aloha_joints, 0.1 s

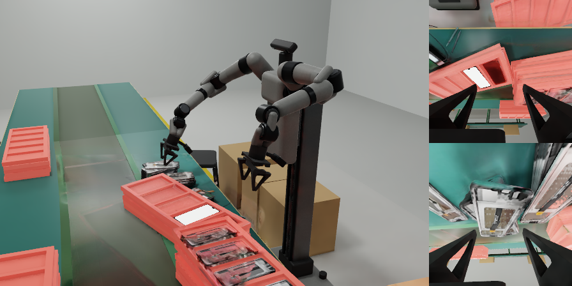R joints -44 50 -57 -95 -78 -32 -43, 502 -203 91, 42 -3 -90, 8 100 0, 88. L joints -50 92 -48 -99 -97 -59 8, 368 467 249, 25 0 -97, 2 100 1, 89. Camera 929 1630 860, -33 -88 -34, -94 35 0
[-0.867, 1.606, -0.845, -1.731, -1.689, -1.024, 0.141, 0.99, -0.773, 0.876, -1.003, -1.665, -1.363, -0.558, -0.759, 0.98]

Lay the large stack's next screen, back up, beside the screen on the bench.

[-0.867, 1.606, -0.845, -1.731, -1.689, -1.024, 0.141, 0.99, -0.741, 0.869, -1.000, -1.692, -1.244, -0.413, -0.926, 1.00]
